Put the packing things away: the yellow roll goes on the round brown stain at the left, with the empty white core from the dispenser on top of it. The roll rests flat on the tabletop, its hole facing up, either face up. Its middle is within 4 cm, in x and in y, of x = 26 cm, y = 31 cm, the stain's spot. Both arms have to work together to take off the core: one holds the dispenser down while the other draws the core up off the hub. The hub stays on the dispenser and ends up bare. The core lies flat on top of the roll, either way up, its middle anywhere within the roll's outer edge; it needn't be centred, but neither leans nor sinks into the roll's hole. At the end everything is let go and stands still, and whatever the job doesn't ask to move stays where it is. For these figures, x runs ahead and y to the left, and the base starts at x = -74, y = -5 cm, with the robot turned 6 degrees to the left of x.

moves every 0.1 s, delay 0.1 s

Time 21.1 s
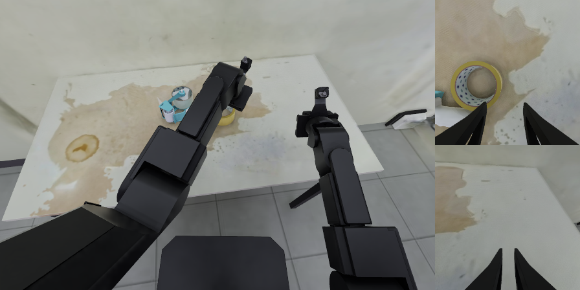C560 R569622350510553584599487496013e576608233 L514624362520592535587500451043e461593280

B510496499
B506497500
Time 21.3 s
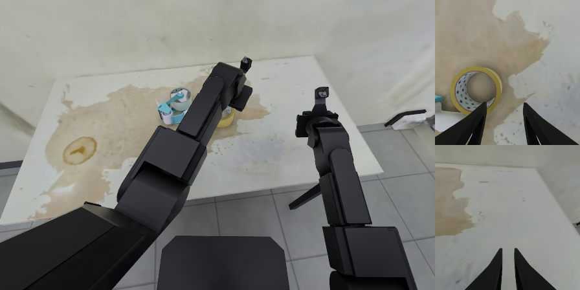C560 R569622350510553584599487496013e576608233 L514624362520592535587500451043e461593280

hold
hold
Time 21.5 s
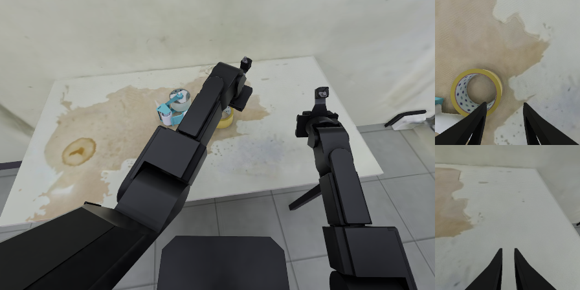C560 R569622350510553584599487496013e576608233 L514624362520592535587500451043e461593280

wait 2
L499506504
L498513507
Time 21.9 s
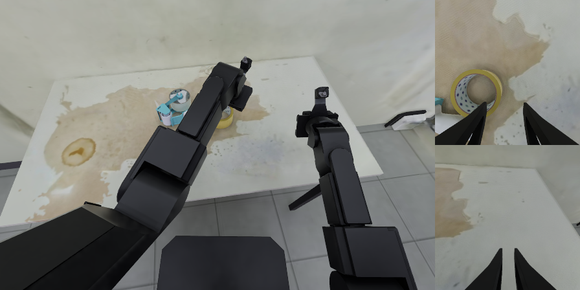C560 R569622350510553584599487496013e576608233 L514624362520591535587500451043e461593280

L496527510
L495533513e492489515
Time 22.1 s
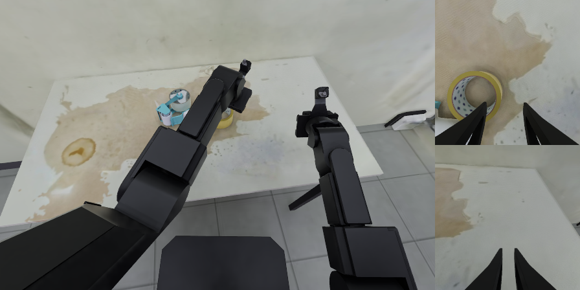C560 R569622350510553584599487496013e576608233 L514627363521591536587500450043e461593281

L495538509e492489514
L491540505499501504500
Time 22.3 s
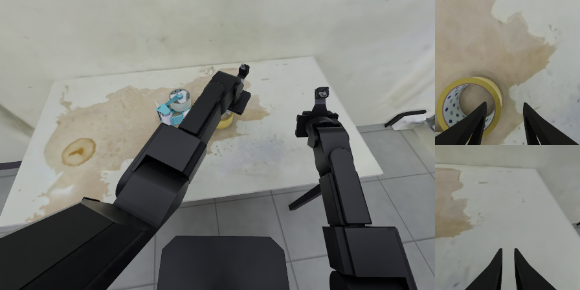C560 R569622350510553584599487496013e576608233 L515633366522591536587498451043e460591283

L494533500
L496524498
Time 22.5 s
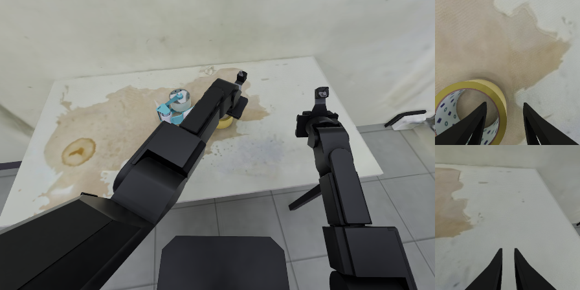C560 R569622350510553584599487496013e576608233 L513641366521591536587499451043e459590284

L499509501
L500501502
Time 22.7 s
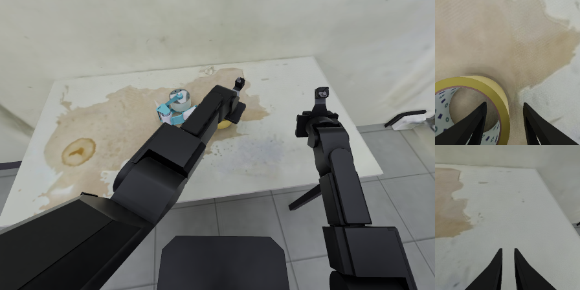C560 R569622350510553584599487496013e576608233 L512646365520592534587499451043e459590284

L501496504
L501495504
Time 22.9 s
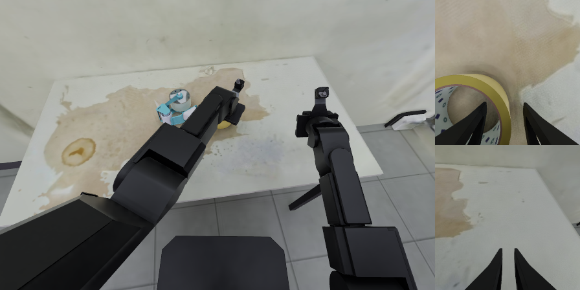C560 R569622350510553584599487496013e576608233 L512646365520592534587499451043e459590284

L501496504
L501497503
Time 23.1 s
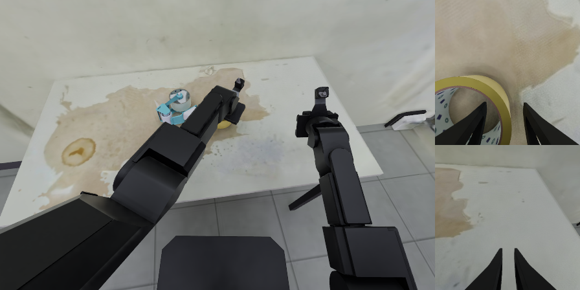C560 R569622350510553584599487496013e576608233 L512646366520592534587499451043e459590285

hold
hold
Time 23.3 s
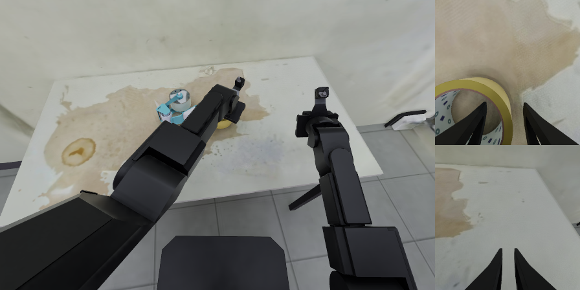C560 R569622350510553584599487496013e576608233 L512645366520592535587500451043e459589285

hold
L501500499500500500460
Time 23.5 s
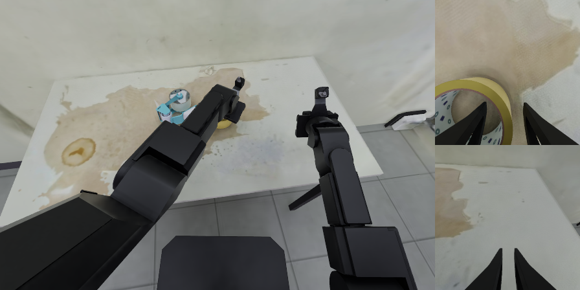C560 R569622350510553584599487496013e576608233 L512645366520592535587500451043e459589285

L501500499500500500460
L501500499500500500471
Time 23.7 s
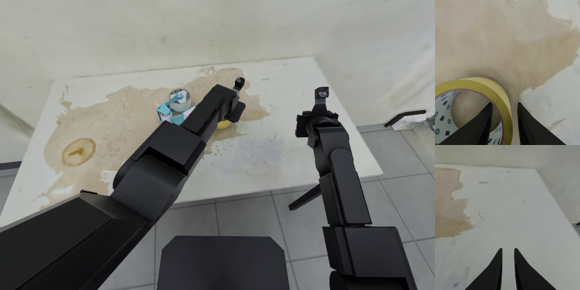C560 R569622350510553584599487496013e576608233 L512645366520592535587500451022e459589285

L501500499500500500486
L501500499500500500486
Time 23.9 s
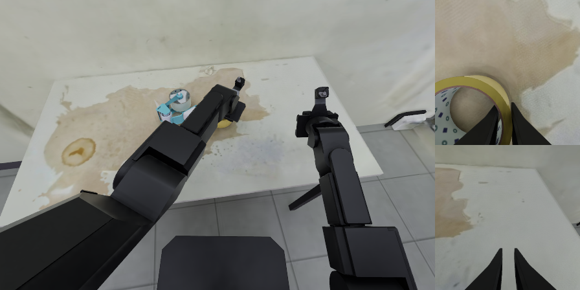C560 R569622350510553584599487496013e576608233 L512645366520592535587500451014e459589285

L501500499500500500487e495496505
L501491499e492496504
